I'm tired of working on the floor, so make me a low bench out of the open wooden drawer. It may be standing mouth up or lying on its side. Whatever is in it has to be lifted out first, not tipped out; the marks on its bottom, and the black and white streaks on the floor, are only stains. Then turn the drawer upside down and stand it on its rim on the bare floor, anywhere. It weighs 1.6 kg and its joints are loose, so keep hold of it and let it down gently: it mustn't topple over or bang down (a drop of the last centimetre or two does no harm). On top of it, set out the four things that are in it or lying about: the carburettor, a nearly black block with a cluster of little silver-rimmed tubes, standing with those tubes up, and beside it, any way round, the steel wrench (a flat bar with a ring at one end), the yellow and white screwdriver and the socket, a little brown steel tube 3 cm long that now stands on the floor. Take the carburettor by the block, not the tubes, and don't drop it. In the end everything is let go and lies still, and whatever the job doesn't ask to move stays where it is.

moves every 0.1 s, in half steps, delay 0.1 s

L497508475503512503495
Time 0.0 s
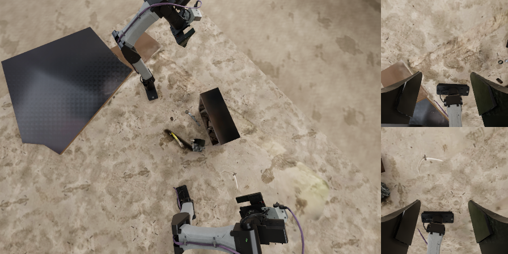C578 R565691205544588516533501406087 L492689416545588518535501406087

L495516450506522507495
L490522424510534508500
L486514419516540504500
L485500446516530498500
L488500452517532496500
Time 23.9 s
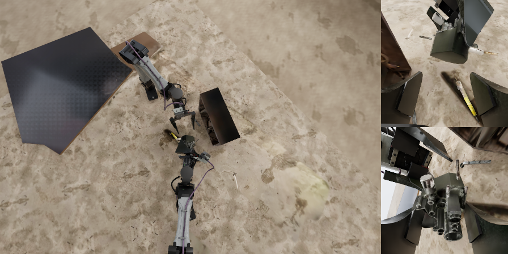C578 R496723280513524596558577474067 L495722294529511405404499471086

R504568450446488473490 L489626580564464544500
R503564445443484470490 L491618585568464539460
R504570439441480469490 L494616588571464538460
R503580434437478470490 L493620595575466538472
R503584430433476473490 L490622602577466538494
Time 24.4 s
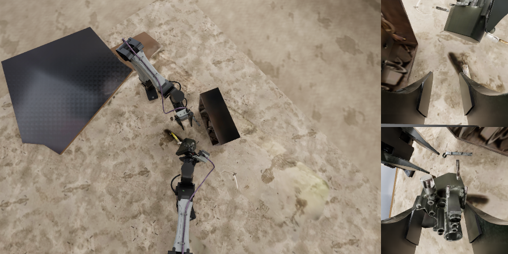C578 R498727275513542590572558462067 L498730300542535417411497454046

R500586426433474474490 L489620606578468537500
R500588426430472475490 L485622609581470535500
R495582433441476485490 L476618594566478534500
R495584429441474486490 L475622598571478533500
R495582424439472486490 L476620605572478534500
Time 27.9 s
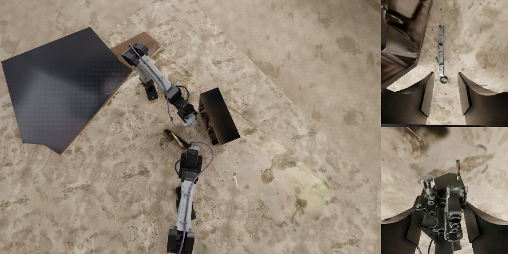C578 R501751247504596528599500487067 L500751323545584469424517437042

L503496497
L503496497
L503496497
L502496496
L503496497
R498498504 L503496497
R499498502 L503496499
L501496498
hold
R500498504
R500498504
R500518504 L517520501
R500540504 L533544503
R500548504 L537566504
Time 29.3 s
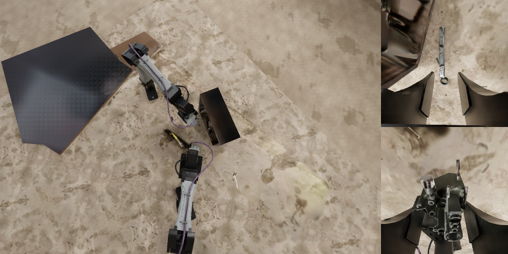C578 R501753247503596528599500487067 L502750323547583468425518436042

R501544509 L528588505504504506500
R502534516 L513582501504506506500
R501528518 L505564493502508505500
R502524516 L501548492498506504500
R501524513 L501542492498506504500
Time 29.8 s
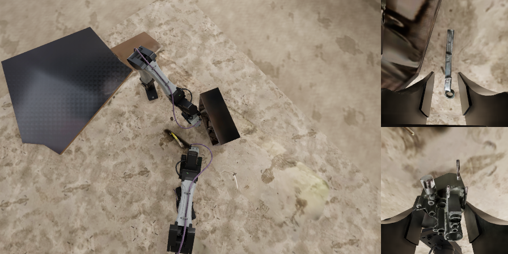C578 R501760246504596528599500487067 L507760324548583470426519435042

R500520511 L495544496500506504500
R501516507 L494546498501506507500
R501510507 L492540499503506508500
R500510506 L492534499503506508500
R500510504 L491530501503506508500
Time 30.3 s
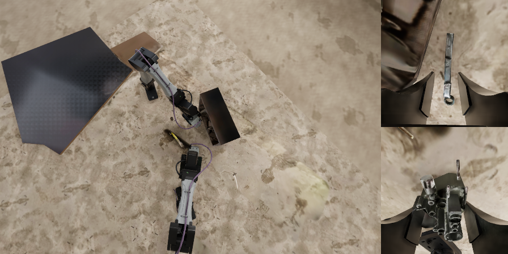C578 R501761247504596529599500487067 L508763323549582469427519435042

R500510504 L491530501503506508500
R500508504498500499521 L491532501503506508500
R499504502498500499521 L488532502502506510500
R499502502500502500519 L490528502503504508500
L492516503502502505500
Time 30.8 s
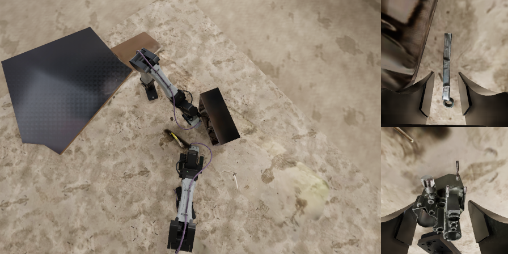C578 R501762248504595530599500487086 L507765323547582469425519436041

R500502494 L492514503
R500502494 L492514503
R500502494 L491514505
R499502493 L491514505502500505460
R500502494 L491514507504500506460
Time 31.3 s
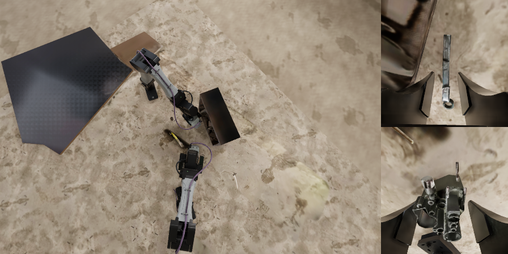C578 R501762248504595530599500487087 L508765323547582468425518437031

R500502494 L492510508505500504479
R500502494 L494508508505498504494
R500502496 L494508508505498504494
R500502496 L494508508505498504494
R500470496 L494508508
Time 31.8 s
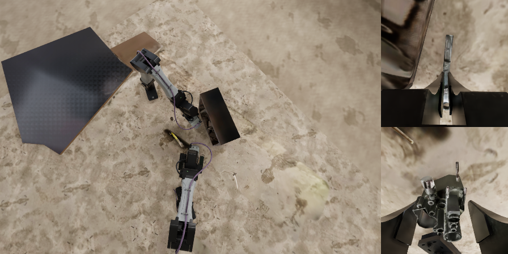C578 R501762248504595530599500487087 L507766322546582467424517437006

R500440496 L494508508
R500428500 L494508508
R504410506507498494500 L494508508
R506404502508498490500 L494508508
R509398499509498489500 L494508508
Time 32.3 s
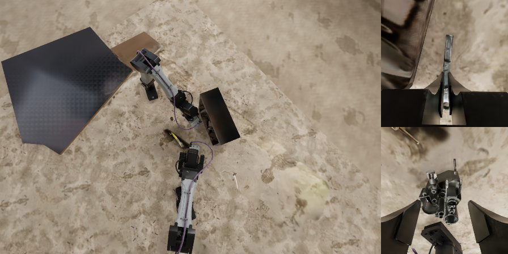C578 R502753249504596529599500486087 L507766322546582467424517437006

R508424497506498490500 L494508508
R514434502515498478468 L487480505
R523440507522498468468 L480452502505500504494
R531436519532500459482 L461438484505510504494
R538436529540504456500 L447424467504518502494
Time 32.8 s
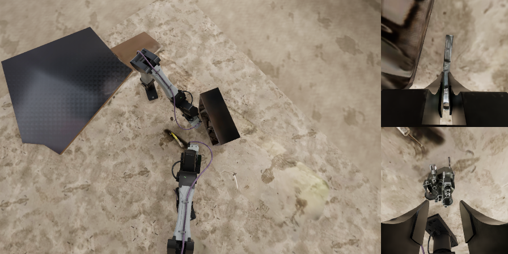C578 R503741250512593536599492488055 L506766323545584468424517437006

R534452527533506466500 L460424462499516497494
R535464530535508467500 L466430447494522493494
R536470532537510468500 L468440437493528491494
R533470531536510471500 L470444436491528490494
R535462540545512469500 L465444427489532491494
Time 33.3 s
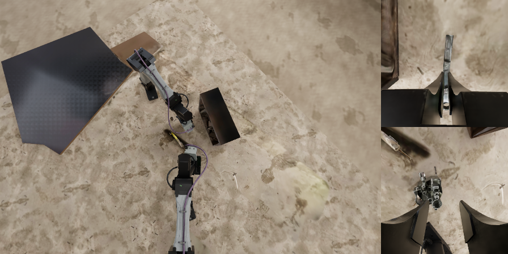C578 R507736252528583548596476485055 L495764317536587467415516450006

R539456546551516467500 L469446429489530491494
R541456547556520465500 L482444443489522491494
R544450551560524464500 L497444455489514491494
R544444551563528468500 L510446470489506491494
R544440551567532469500 L513448475489504491494
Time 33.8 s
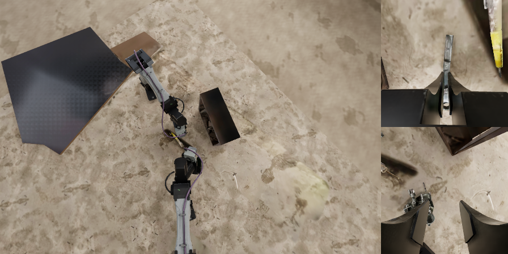C578 R512735256545565561589463473055 L488763310531587461409515462006

R544434551568534472500 L513448475490502492494
R543432548569538474500 L513448475490502492494
R542432545569540479500 L511452479490502492494
R539436542566542482500 L505464487492502494494
R539440536564544485500 L500480496
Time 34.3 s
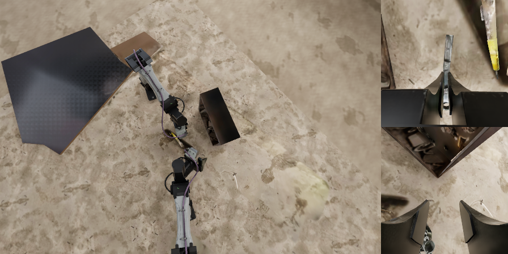C578 R519732263564538566576461448055 L490758308533584458409517463006

R536438532565546488500 L499494497
R536438528567546491500
R532442522563546494500
R523446512554536496500
R521450507548534498500
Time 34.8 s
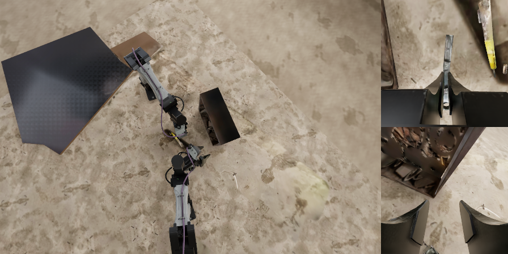C578 R525728269581516556559471424055 L490757307533584457409517463006

R519452506546530499500
R518458509543530500500
R514458508539526501500
R515454511540528502500
R517452511540530502500
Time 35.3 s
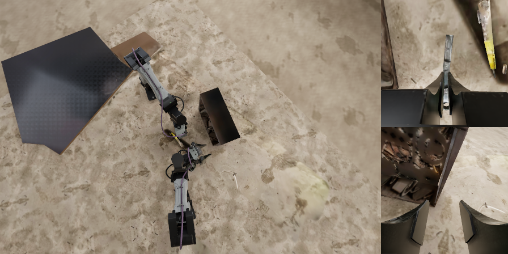C578 R527726271589507546546482413055 L490757307533584456409517463006

R514458508536524502500
R510464502530518501500
R507466499523512501500
R504472500519510501500
R504476500514508502500
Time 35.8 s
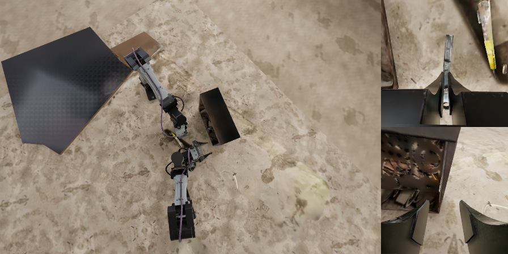C578 R528723272592503539539492408055 L490757307533584456409517463006

R504478502513506501500
R502482501511504500500
R502488501508504501500
R502494501
hold
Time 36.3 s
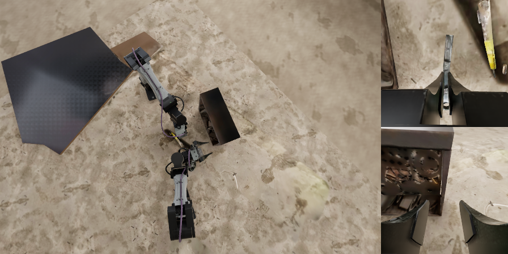C578 R529720272593501536536498407055 L490757307533584456409517463006

hold
hold
hold
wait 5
L500520500
L500540500
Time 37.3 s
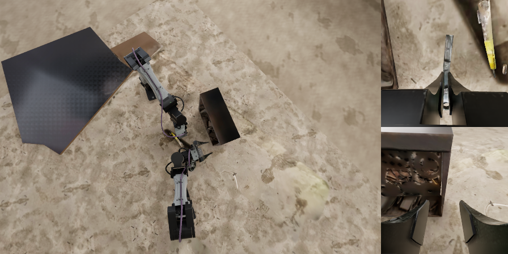C578 R529720272594501535535499406055 L490757307533584457409517463006

L500548500
L496552505
L492544508
L492538508
L494532508
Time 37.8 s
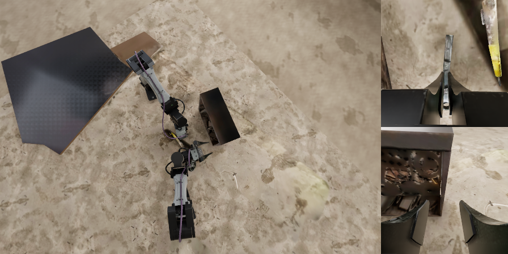C578 R529720272594501535535498406055 L491763306533584456409517463006

L492532510
L491528511
L491524511
L490520513502500501536
L490518513504500502536
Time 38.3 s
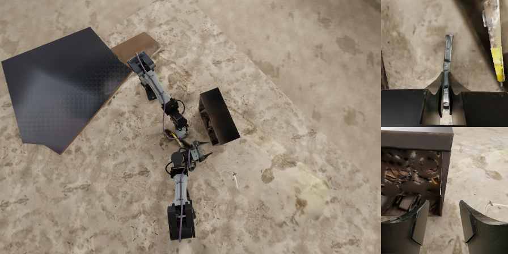C578 R529720272594501535535498406055 L491765305534583455409517463010

L488520514504500502526
L487522516
L487518516
L489516515505498504500
L489516517507498505500
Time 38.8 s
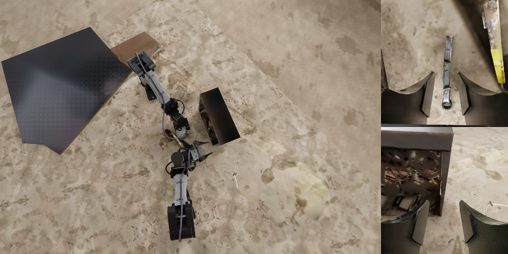C578 R529720272594501535535498406055 L492765305535582454409518463041

L489486517507498505500
L487456516507498505500
L489446517507498505500
L496418520503492493513
L511392515496486479513
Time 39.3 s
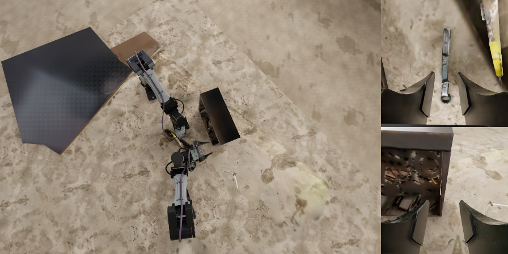C578 R529720272594501535535498406055 L490764307533584457408517463043

L514396512495486476508
L522408520494478467500
L526426532494470463500
L526436541491462459500
L533436542484458455500
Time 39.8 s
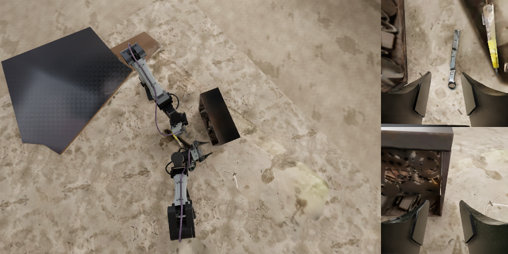C578 R529720272594501535535498406055 L490751310547577457414530459053

L543428533475454451500
L545424527471454449500
L546418525467452449500
L546416525462452450500
L545414527460450451500
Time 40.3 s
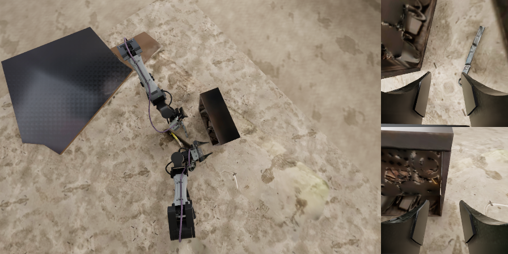C578 R529720272594501535535498406055 L492747317571561464432546443053

L542412528457448452500
L541410528456448454500
L537410530454448455500
L536412534453448457500
L532416537451446460500
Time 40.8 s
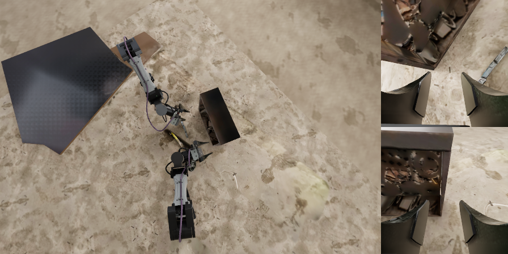C578 R529720272594501535535498406055 L497740321589538476458549424053

L529420536451446462500
L526426537450446464500
L523438540453446468500
L519444543455446468500
L517446542454446470500
